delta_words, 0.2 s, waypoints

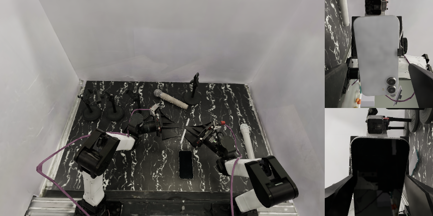R 133 766 398, -70 1 71, 0 100 -1, 71. L 74 766 405, 98 0 19, 0 -100 0, 90. Camera 943, 2 82 57, 100 -2 0

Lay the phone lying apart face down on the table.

R tipaway 0 close 41 L right 15 down 1 near 19 tipnear 1 cw 2 open 1
